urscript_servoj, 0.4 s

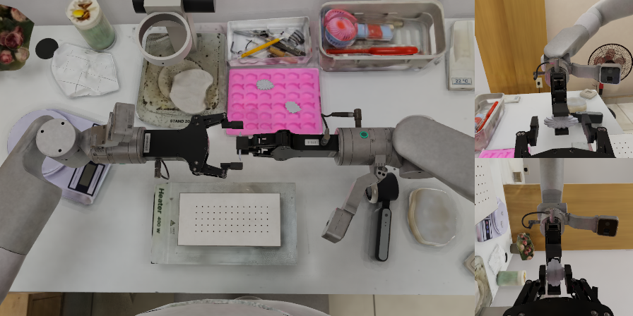R joints 58 62 -91 -105 -43 -37 -30, 320 0 247, 1 100 -1, 0 1 100, 24. L joints -11 44 29 -103 -44 -1 -62, 322 21 246, 0 -100 0, -100 0 0, 57. Camera 146 -9 878, 24 4 -97, 0 -100 -4
servoj([1.0151, 1.0735, -1.5930, -1.8318, -0.7428, -0.6415, -0.5290]) # right
rq_move(169) # right
servoj([-0.1846, 0.7754, 0.5002, -1.7967, -0.7712, -0.0162, -1.0756]) # left
rq_move(49) # left

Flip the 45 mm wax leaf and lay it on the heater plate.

rq_move(193) # right
servoj([-0.1834, 0.7754, 0.5009, -1.7986, -0.7708, -0.0165, -1.0755]) # left
rq_move(123) # left
